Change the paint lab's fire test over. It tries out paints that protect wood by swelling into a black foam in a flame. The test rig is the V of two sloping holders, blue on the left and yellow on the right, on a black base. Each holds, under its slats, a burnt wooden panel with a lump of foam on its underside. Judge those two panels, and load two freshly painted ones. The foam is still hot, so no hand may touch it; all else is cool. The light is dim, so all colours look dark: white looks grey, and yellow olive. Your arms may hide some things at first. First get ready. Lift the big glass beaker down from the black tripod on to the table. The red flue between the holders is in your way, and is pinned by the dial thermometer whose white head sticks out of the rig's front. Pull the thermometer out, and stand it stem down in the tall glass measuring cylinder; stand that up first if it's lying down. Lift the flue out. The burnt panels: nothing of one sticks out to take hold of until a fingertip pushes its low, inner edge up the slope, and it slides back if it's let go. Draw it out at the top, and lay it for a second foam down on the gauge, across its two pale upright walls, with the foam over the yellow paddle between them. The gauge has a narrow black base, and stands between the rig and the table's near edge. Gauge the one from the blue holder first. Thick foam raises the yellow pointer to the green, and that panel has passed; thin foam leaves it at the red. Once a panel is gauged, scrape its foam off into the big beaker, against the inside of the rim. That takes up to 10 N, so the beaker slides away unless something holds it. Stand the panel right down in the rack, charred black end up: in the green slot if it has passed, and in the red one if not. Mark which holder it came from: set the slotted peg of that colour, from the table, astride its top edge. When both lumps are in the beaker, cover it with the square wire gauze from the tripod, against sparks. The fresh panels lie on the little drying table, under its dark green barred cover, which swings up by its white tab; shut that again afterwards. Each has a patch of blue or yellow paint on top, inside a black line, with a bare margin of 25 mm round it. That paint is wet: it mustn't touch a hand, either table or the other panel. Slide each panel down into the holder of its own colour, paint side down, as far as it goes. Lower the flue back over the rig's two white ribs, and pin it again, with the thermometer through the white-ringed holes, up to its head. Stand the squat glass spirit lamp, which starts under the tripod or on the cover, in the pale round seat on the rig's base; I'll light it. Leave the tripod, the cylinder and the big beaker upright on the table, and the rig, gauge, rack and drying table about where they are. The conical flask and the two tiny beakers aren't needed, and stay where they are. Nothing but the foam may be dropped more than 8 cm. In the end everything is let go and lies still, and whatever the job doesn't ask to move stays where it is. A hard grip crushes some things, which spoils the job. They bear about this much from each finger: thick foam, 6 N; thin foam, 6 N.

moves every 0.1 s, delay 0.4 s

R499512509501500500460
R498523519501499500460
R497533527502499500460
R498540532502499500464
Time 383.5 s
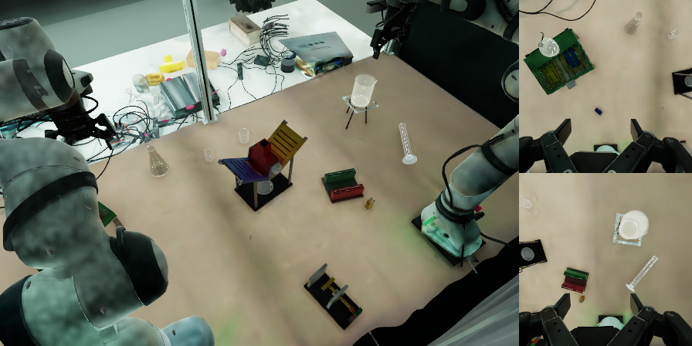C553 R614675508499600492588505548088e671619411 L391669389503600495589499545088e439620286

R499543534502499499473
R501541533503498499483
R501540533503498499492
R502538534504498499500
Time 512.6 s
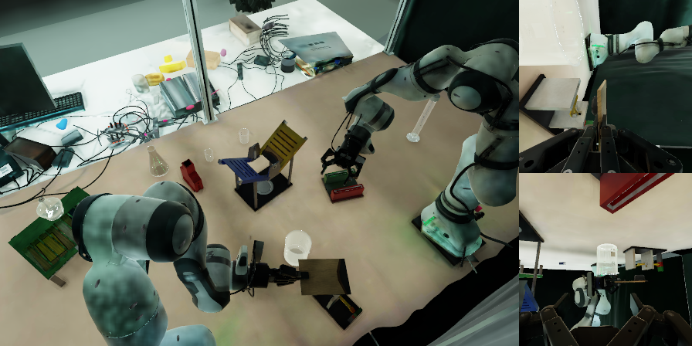C553 R567748422447534422583500444088e643628420 L538752336600505499505400500005e444633318

L501521498
L501519497500503501495
L501518497500503501495
L501517497500503501495
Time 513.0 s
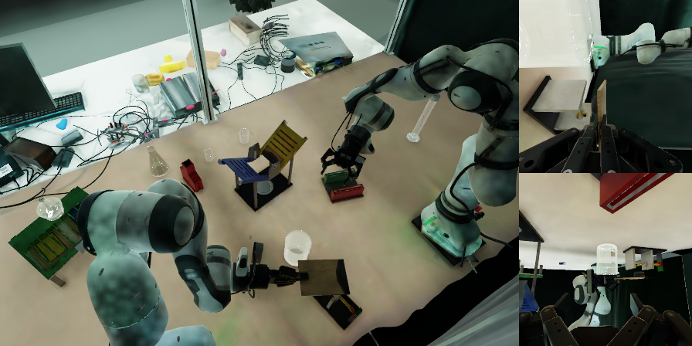C553 R567748422447534422583500444088e643628420 L538756337600505500505400500005e443636323

L501517497500503501495
L501515496500503501495
L500512496
L500509496
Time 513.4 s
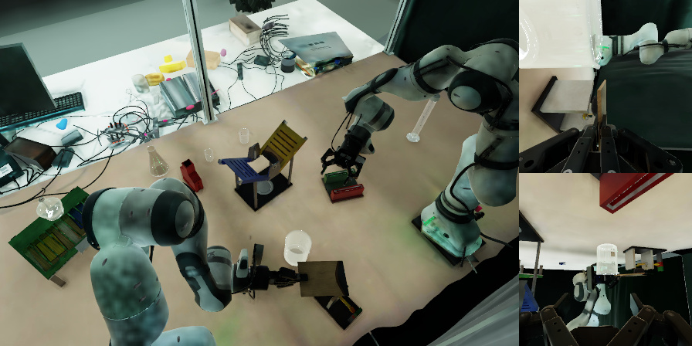C553 R567748422447534422583500444088e643628420 L539759337600505499505400500005e442640327

L500507496
L500506496
L500506496
L500505496
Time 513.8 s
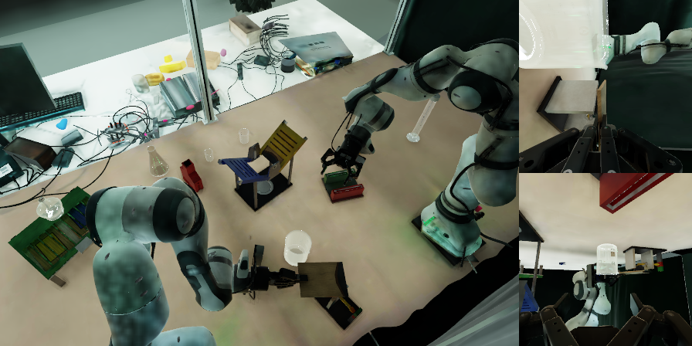C553 R567748422447534422583500444088e643628420 L539762337600505499505400501005e441642330

L500504497500501500529
L500502498500500500529
L500501500500500500527
L499500501500500500517
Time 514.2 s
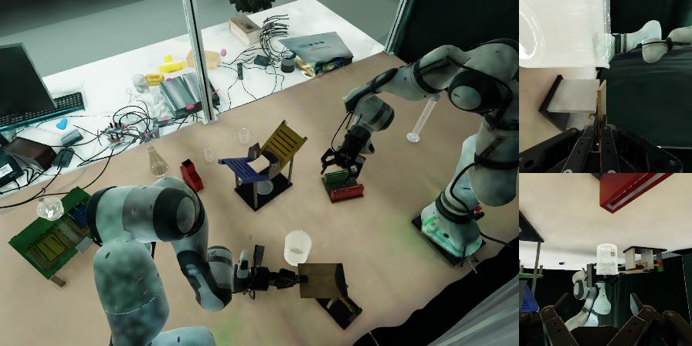C553 R567748422447534422583500444088e643628420 L539763337600505498505400500005e441643330

L499500501500500500507
hold
hold
hold
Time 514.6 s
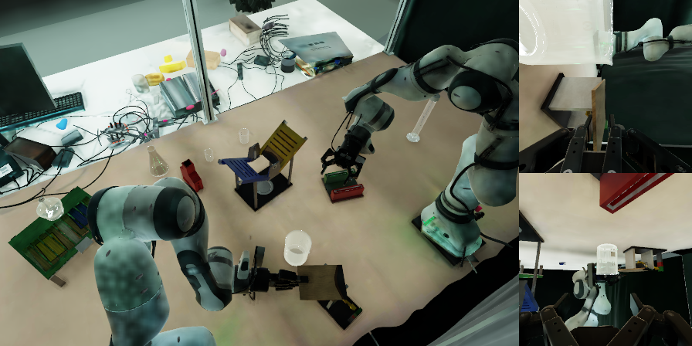C553 R567748422447534422583500444088e643628420 L539764336600505497505400500031e441644331

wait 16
L500499500500500500466
L500499500500500500466
L500499500500500500469
L500499500500500500480
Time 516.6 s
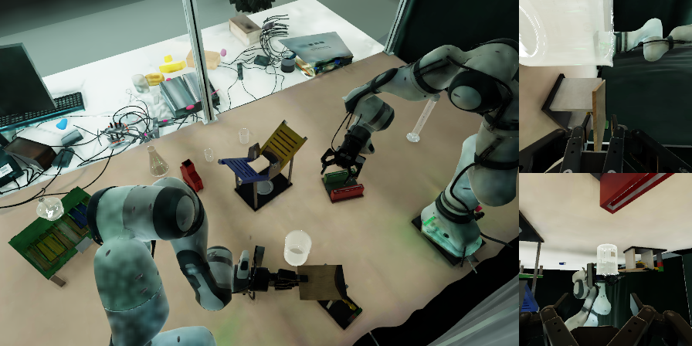C553 R567748422447534422583500444088e643628420 L539764336600505497505400500034e441644331

L500499500500500500490
L500499500500500500495
L500499500500500500495
L500499500500500500495
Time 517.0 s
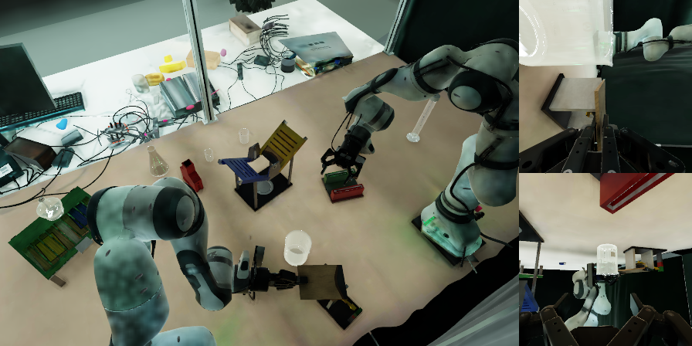C553 R567748422447534422583500444088e643628420 L539764336600505497505400500008e441644331

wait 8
R494501494505501496500 L499485500
R488501487510501493500 L499470500
R484499482512501492500 L498460500
R483495474514501491500 L493452507
R484495472515502490500 L488449513
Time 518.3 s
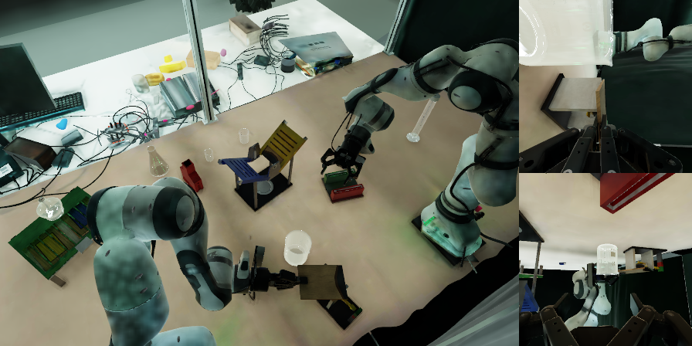C553 R567749423447535423583500444088e643628419 L539763336600505497505400500006e441643331

R489496475513502491500 L487455515
R491496475512502491500 L482458520501498500495
R492499476512502490500 L479461523
R493501478512502490500 L478465525501499498495
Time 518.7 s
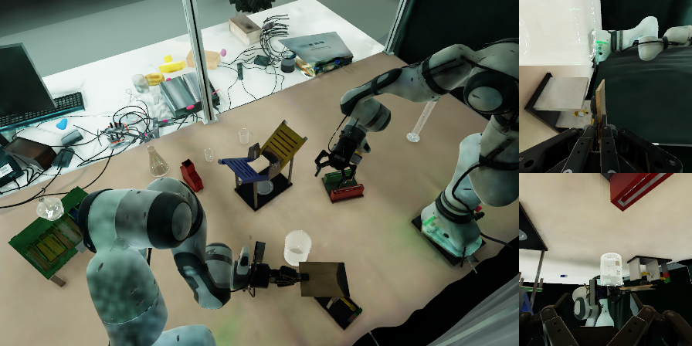C553 R560750420450550429582500443088e648625415 L539755337600505495505400501006e442636323

R492504475511502491500 L475470529501500497495
R492506474510502492500 L473475534501500496495
R495507477508501493500 L477480532500500496495
R496510477506501494500 L477489536500500496495
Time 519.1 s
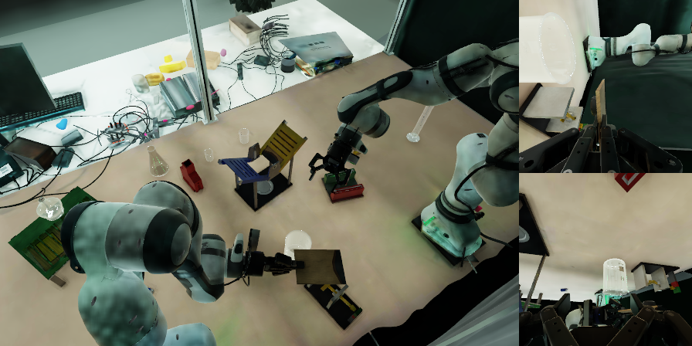C553 R554748414455564438581500441088e656622411 L534745343600506497506400501005e444628310

R495511478504501495500 L477498537500500495495
R496512480503501496500 L480502535500500495495
R495514479501501498500 L480509537500500494495
R494516479499501500500 L479515539500500493495
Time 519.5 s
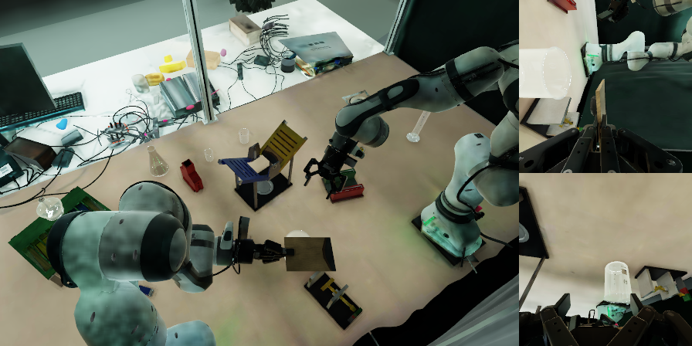C553 R550748407458574447579501439088e658621408 L526740351600506497506400500005e442626306

R494518479497501501500 L480518539499500493495
R494524476494501504500 L486514530499500493495
R493529473491501506500 L493509521499500494495
R494534470487501510500 L498504512500501495495
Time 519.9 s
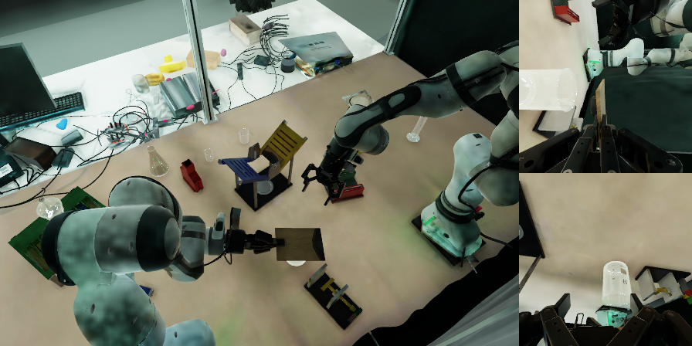C553 R548749402459577450579502438088e658621406 L519741360600506498506400500005e438628310

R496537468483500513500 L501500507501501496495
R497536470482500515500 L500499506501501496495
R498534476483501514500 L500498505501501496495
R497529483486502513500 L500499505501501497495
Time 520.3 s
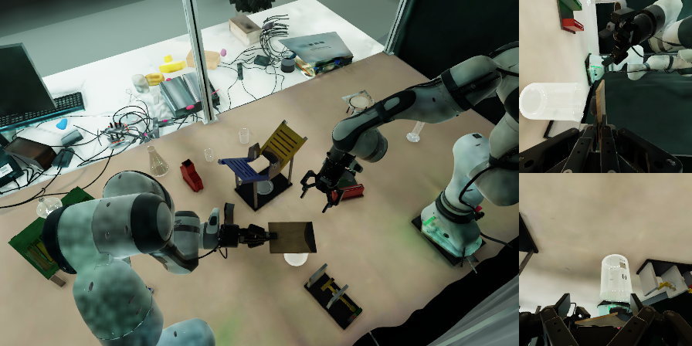C553 R546751395455572447577501436088e654622405 L515745367600504498504400501005e433633317

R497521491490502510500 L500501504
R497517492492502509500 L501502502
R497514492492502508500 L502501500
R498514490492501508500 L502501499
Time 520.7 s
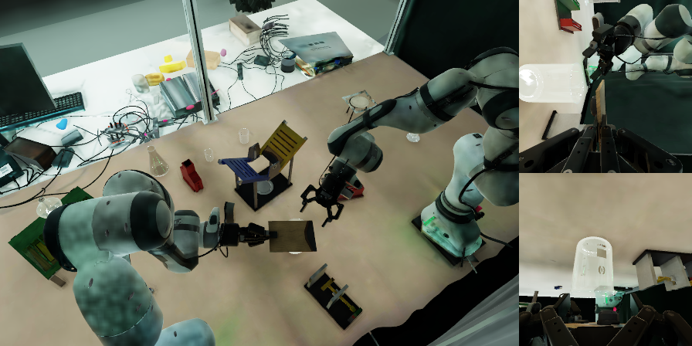C553 R545759385447556436577499436088e643625403 L515744368600501498501400501005e432634319

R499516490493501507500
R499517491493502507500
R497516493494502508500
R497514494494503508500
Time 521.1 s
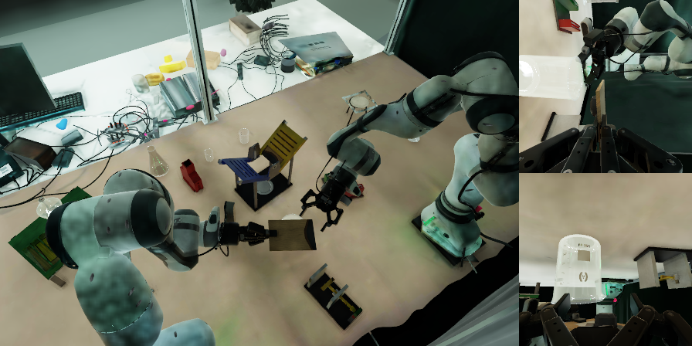C553 R544762383443547433576499435088e637629403 L515745369600500497500400501005e432636321

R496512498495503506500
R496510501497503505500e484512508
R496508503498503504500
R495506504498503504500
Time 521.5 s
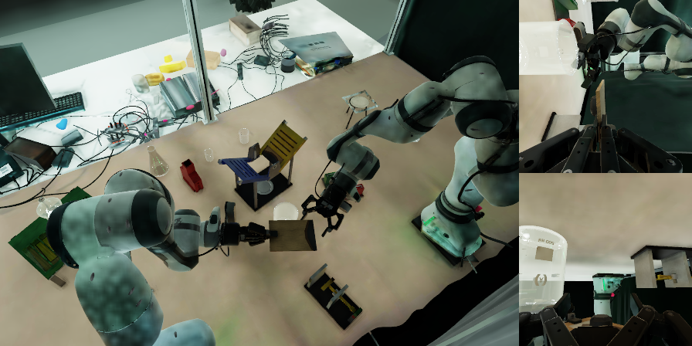C553 R545764379441540430576499436088e632631403 L515745368600500497500400500005e432636321

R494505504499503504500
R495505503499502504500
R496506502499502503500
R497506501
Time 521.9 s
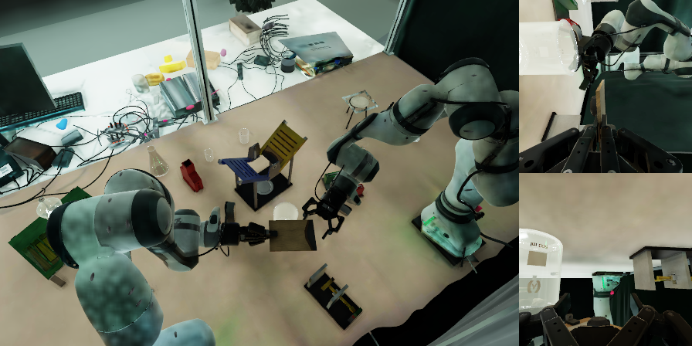C553 R545766378440537429576498435088e630633403 L515745368600500497500400500005e432636321

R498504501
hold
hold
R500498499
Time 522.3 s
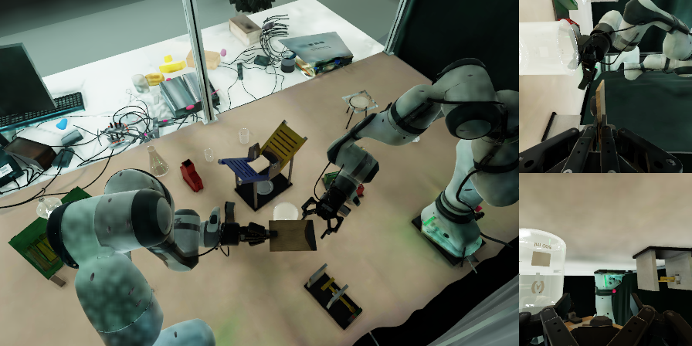C553 R544766379438535430575500434088e628634404 L515745368600500497500400500005e432636321

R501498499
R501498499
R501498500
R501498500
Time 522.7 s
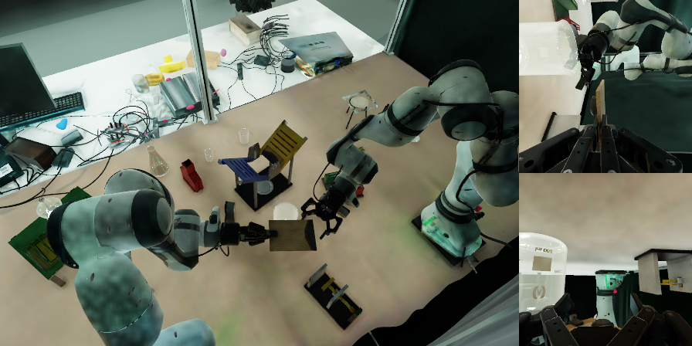C553 R544768379437534430575500434088e627635405 L515745368600500497500400500005e432636321

R501498500
R501498500
R501498500
R501498500
R501498500
R501498500
R501498500 L485500502500493500495
R502499500 L470500503500487500495
R502500500 L465500503500485500495
R502500500 L458498502500483500495
R502500500 L455496502501481499495
R502500500 L462494501501484499495
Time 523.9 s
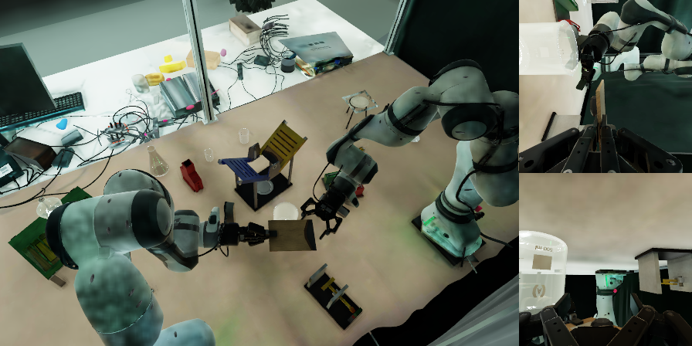C553 R543767379437534430575501434088e627635405 L514745369600500499500400500005e431635320

R503486494501499504500 L476494499502489499495
R504472489501498509500 L489494499502494499495
R505464485502497512500 L498494500502498499495
R505459486502498514500 L502495500
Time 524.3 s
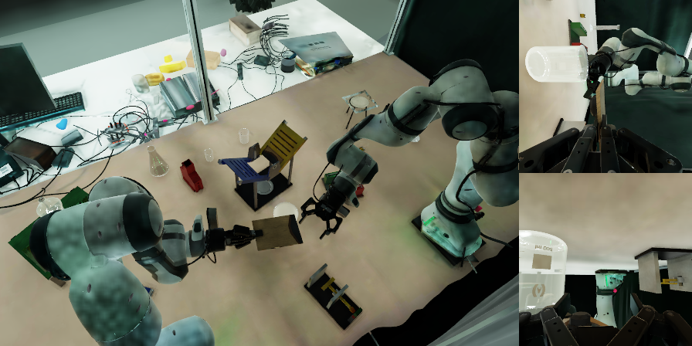C553 R544767379437534430575500434088e628635405 L501746370599501517501400502005e429633316

R505458490502499514500 L502495501
R502467500502503511500 L502496501
R499476510502505507500 L502497500
R495492524502509501500 L501498500
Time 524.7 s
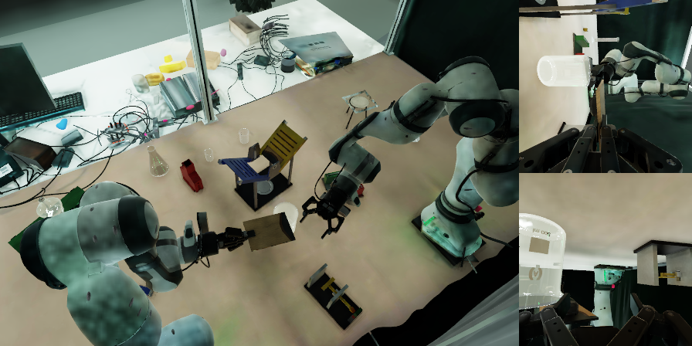C553 R544761377437531429576506435088e631632405 L497746370597502523502400502005e428631312

R492506536502512497500
R493510532502510496500
R491516534501511494500
R489521536500512492500
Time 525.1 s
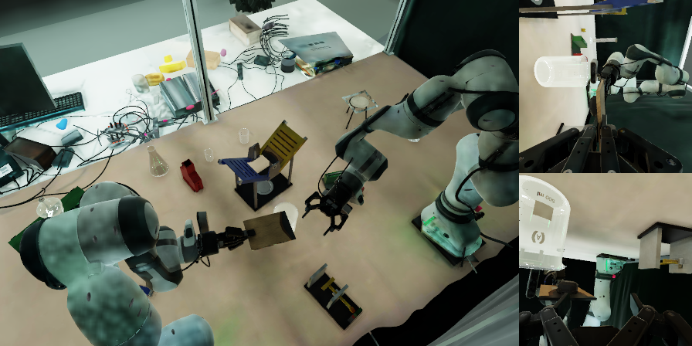C553 R544752377433526431573513433088e638628405 L497745370597501524501400500005e428631312

R488524539500512490500
R489521531500509492500
R487521529500508493500
R486521526500507494500
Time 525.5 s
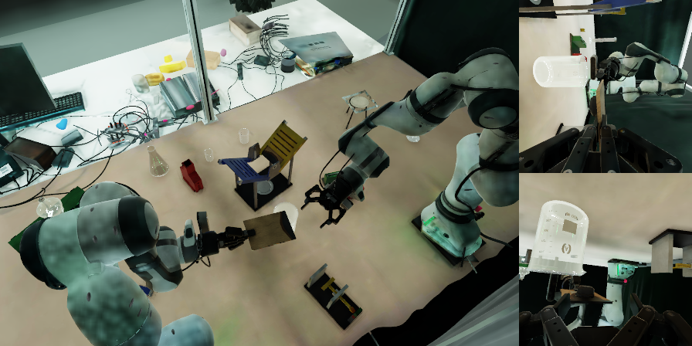C553 R543754386427530439566511426088e640627406 L497745370597500524500400500005e428631312

R485521525500506494500
R485521523501505494500
R486519520501505495500
R486517518501504496500
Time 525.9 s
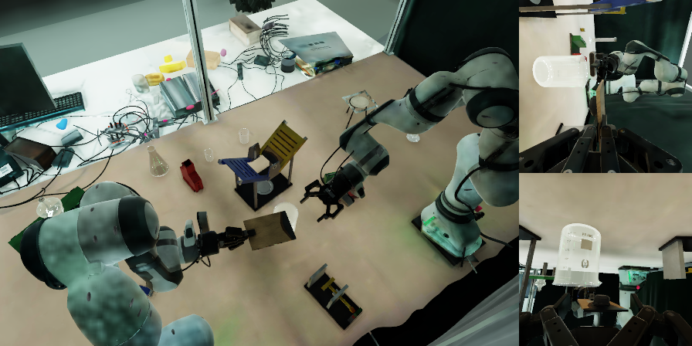C553 R542757394423535446559505419088e639627407 L497745370597500523500400500005e428631312

R487516516501504497500
R488516515501503497500
R488516515501503497500
R488515515501503497500
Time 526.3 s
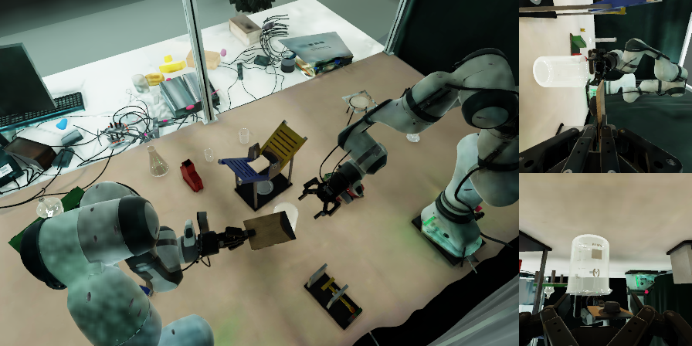C553 R541761399422539450555502416088e638628407 L497745370597500523500400500005e428631312

R489513513501502497500
R489512510
R490510508
R491510507
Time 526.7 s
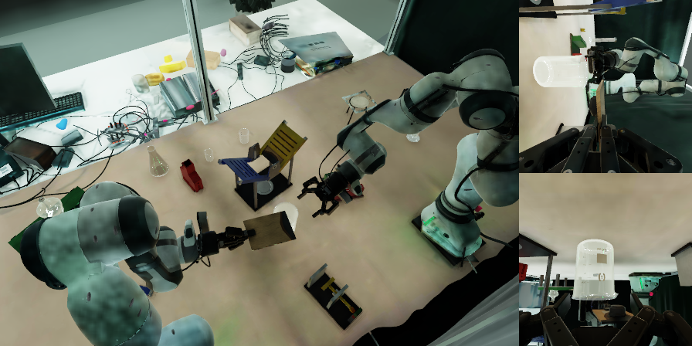C553 R540762402422541452552501415088e637629407 L497745370597500523500400500005e428631312

R491510507
R491510507
R492509506
R494507504
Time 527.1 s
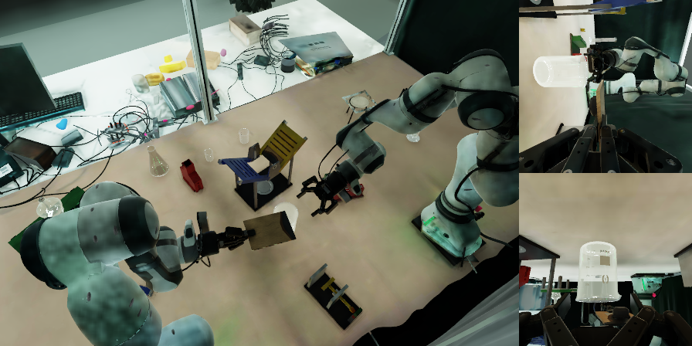C553 R540763403422542453551500414088e636629407 L497745370597500523500400500005e428631312

R497505502
hold
hold
R501497499
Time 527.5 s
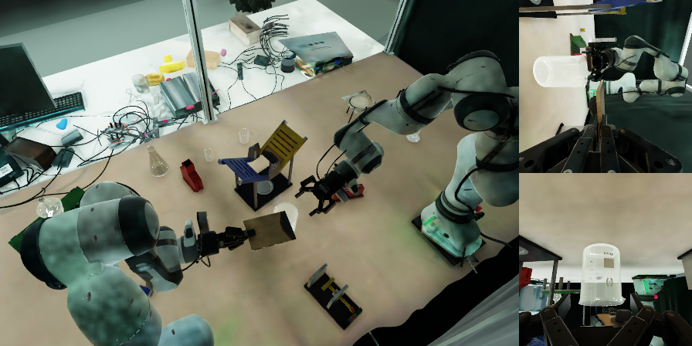C553 R538765404422543454551500414088e634630407 L497745370597500523500400500005e428631312

R501497499
R501497499
R501497499
R501497499
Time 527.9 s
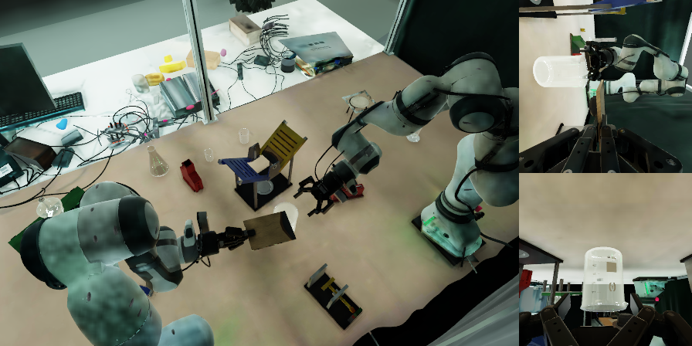C553 R537766405422543454551500414088e632632407 L497745370597500523500400500005e428631312

R501497499
R501497499
R501497499
R493501494
R485506488
R477510483
R471517480
R471523480
R473526482
R476526485
R482522490
R485520492
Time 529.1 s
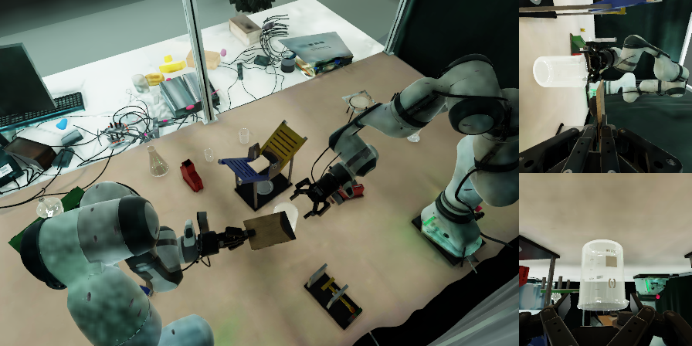C553 R532765401421541454551500414088e631633406 L497745370597500523500400500005e428631312

R487518493
R487517493
R488517492
R488517491
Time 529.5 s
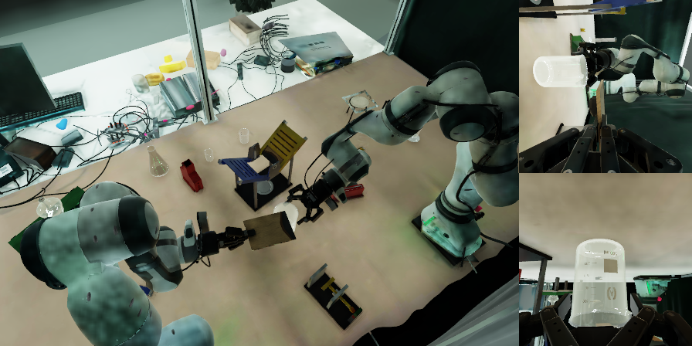C553 R527769398422541453551500414088e626636404 L497745370597500523500400500005e428631312

R489517491
R490516492
R492515494
R494514495
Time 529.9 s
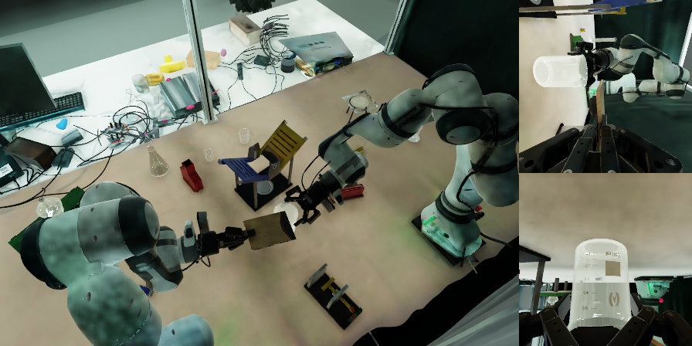C553 R524770397422541453551500414088e624638404 L497745370597500523500400500005e428631312

R496513496
R496513497
R497513497
R497512497
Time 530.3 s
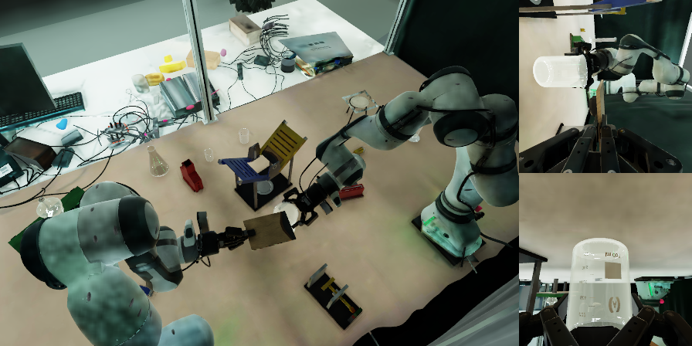C553 R522771395422541453551500414088e622639403 L497745370597500523500400500005e428631312

R497511496
R498508497
R499505498500500500460
R500502500500500500460
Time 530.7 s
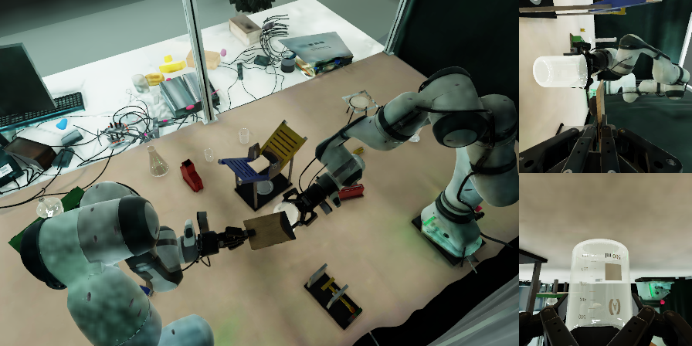C553 R522772395422542453551500414088e622639403 L497745370597500523500400500005e428631312

R501501501500500500460
hold
hold
hold
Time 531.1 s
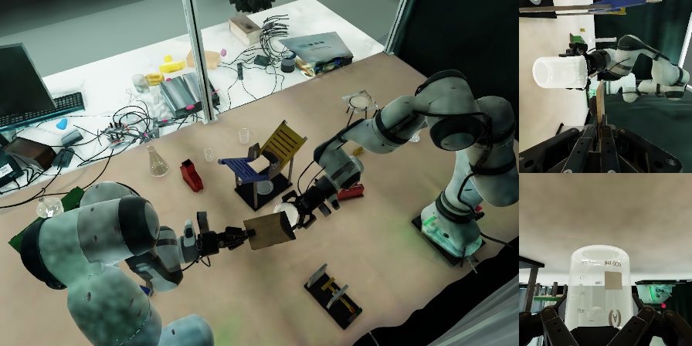C553 R521774394422543454551500414088e620641402 L497745370597500523500400500005e428631312

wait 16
R500497497
R499494494
R494494483
R490494472
R486494462
R483494455
R480494454
R480494457
R481494467
R482494472
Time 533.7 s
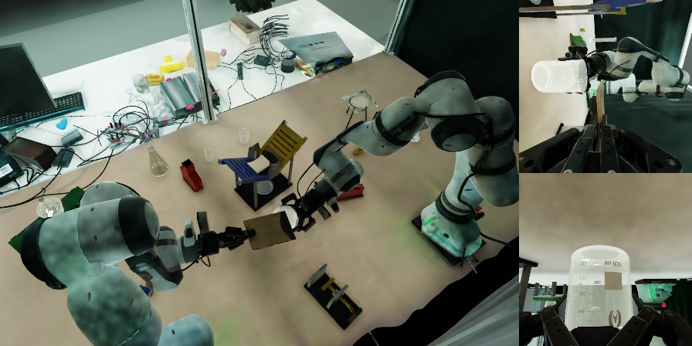C553 R519774390422542454550499414088e620641401 L497745370597500523500400500005e428631312

R483494477
R484494478
R485494479
R486494480
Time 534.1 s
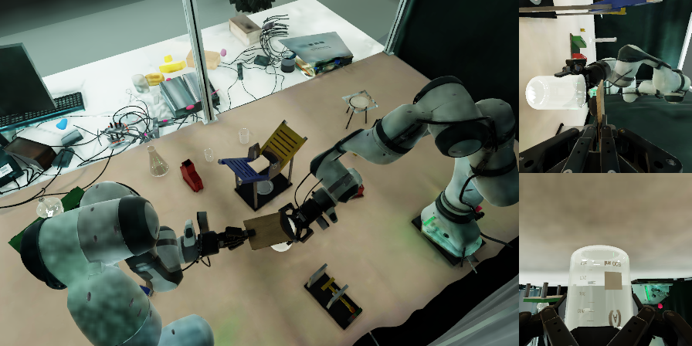C553 R517774379423543453551499414088e619642397 L497745370597500523500400500005e428631312

R488494482
R489494485
R490494487
R491496489 L500501499
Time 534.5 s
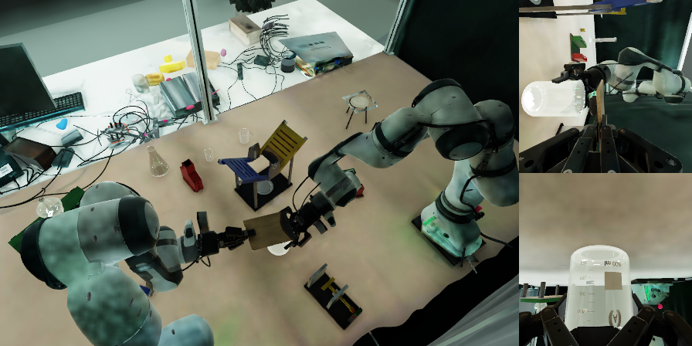C553 R514774376422543454551499414088e619642395 L497745370597500523500400500005e428631312

R492498489 L500501498
R492500490 L500501498
R492502490
R492502490
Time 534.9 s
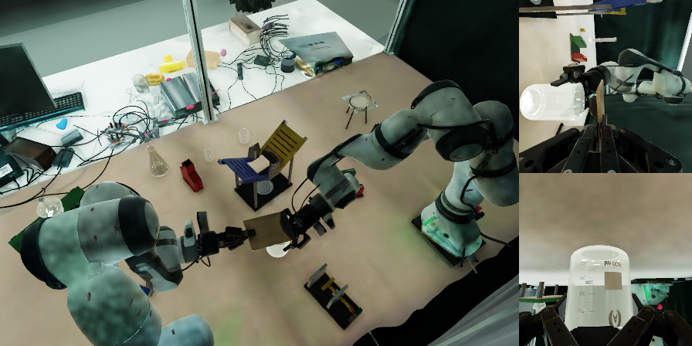C553 R513774374422542454551499414088e618643395 L497745370597500523500400500005e428631312

R492502490
R493502490
R493502490
R494502491
R496502493
R498502495
R500502497
R500502497
R500502497
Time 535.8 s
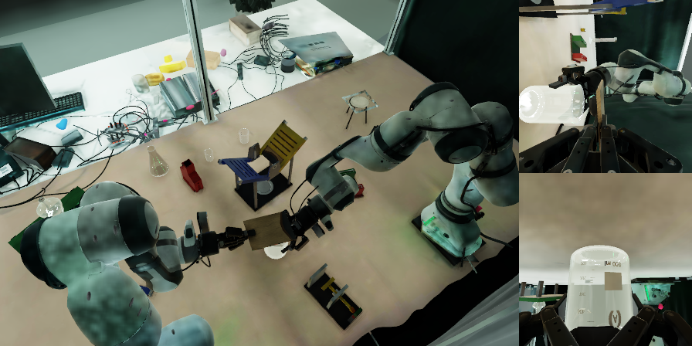C553 R512774373422542454551499414088e618644394 L497745370597500523500400500005e428631313

R500502497
R500502497
R500502497
R500502497
R500502497
R500502498
R501502498
R501502499
R501502499
R502502500
R502502500
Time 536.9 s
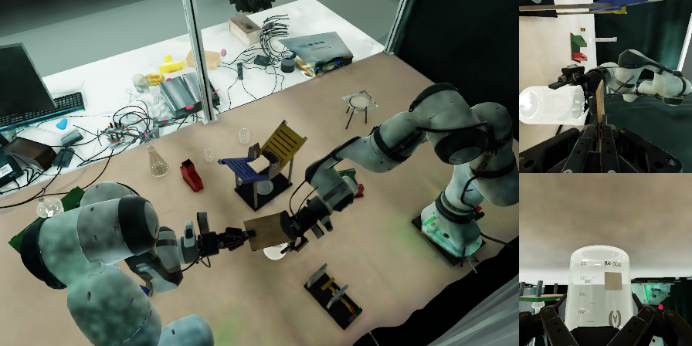C553 R511774372422542454551500414088e618644393 L497745370597500523500400500005e428631313

R502502501
R502502501 L500508500
R502502501 L500516500
R502502501 L500524500
R502502501 L501530501
R502502501 L501533503
R502502501 L502534505
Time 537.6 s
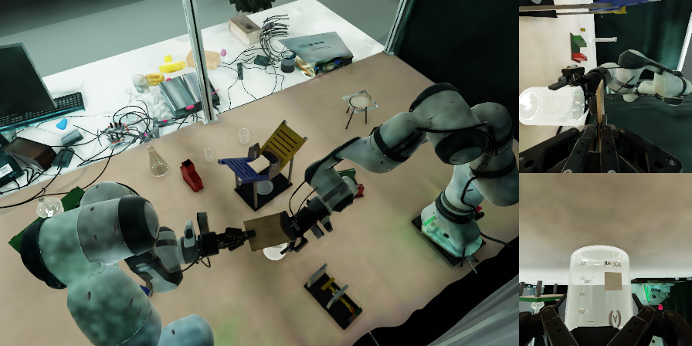C553 R511774372422542454551500414088e618644393 L497745369597500523500400500005e428632313

R502502501 L502526506
R502502501 L502518507
R502502501 L502511507
R502502501 L501507506
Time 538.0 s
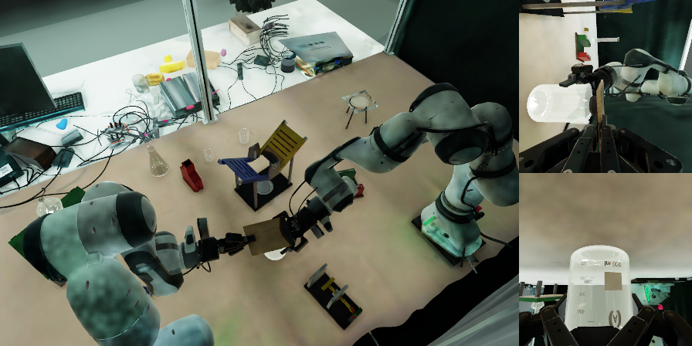C553 R511774372422542454551500414088e618644393 L497752368597501524501400500005e425635317

R502502501 L501505505
R502502501 L501505504
R502502501 L497504502
R502502501 L493503500
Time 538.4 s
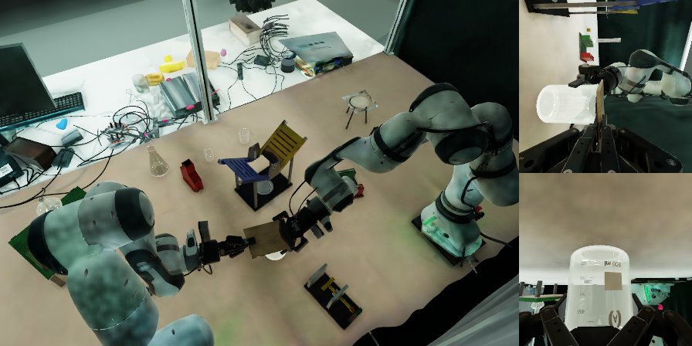C553 R511774372422542454551500414088e618644393 L497756368597500524500400500005e422639322

R502502501 L489502498
R502502501 L486501497
R502502501 L485499497
R502502501 L484498497
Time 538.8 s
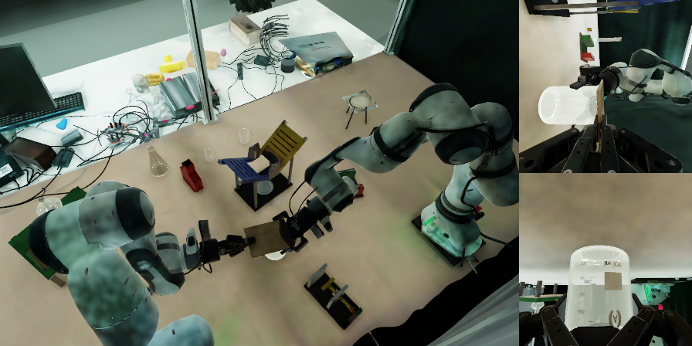C553 R511774372422542454551500414088e618644393 L497757369597500523501400500005e422640322

R502502501 L483497497
R502502501 L482495497499499497495
R502502501 L482495497499498497495
R503502502 L482495497499498497495
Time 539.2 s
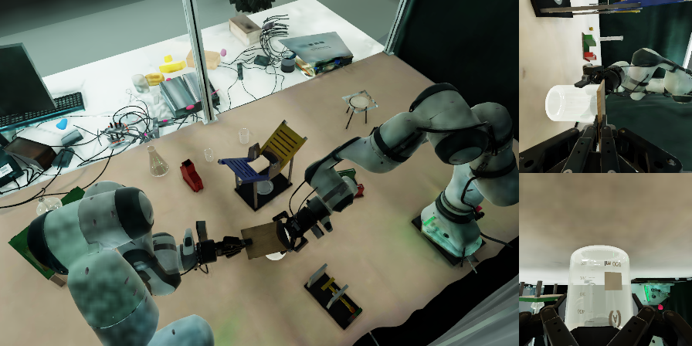C553 R511774372422542454551500414088e618644393 L494758368597502522502400499005e421640322

R504502503 L483495497499498497495
R504502503 L485494497499498497495
R504502503 L485494498499498497495
R504502503 L485494498499498497495
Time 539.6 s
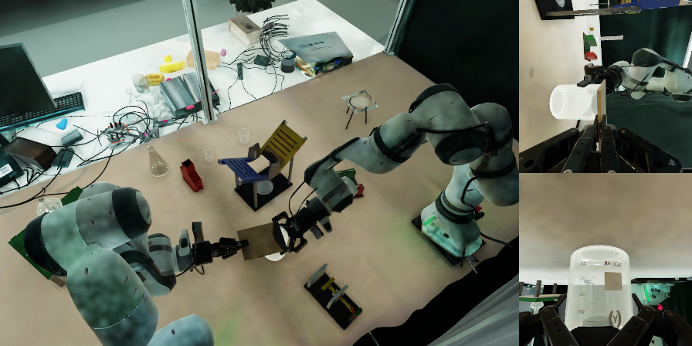C553 R511774371422542454551500414088e617644393 L490758367598502522502400499005e420640322

R505502504 L486494498499498497495
R506502504 L487494499499498497495
R506502505 L488494499499498497495
R506502505 L488494499499498497495
